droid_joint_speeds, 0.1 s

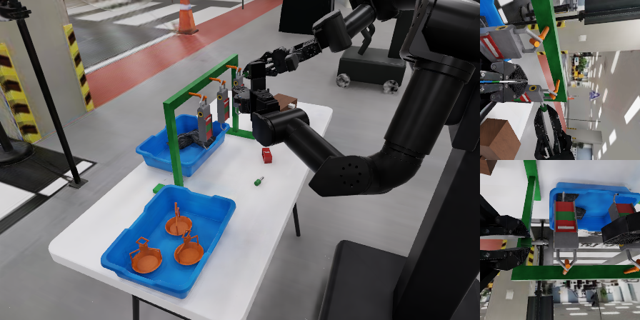R joints -68 -63 94 -129 1 56 -4, 564 -198 282, 89 18 -42, 42 2 91, 18. L joints -15 23 -33 -104 25 14 -11, 542 -44 277, 68 -73 -10, -73 -68 1, 0. Camera 114 933 721, 32 -76 -57, -92 -39 0

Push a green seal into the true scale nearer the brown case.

[0.00, 0.00, 0.00, 0.00, 0.00, 0.00, 0.00, 0.97, -0.10, -0.06, -0.04, 0.18, -0.04, -0.14, -0.15, 1.00]
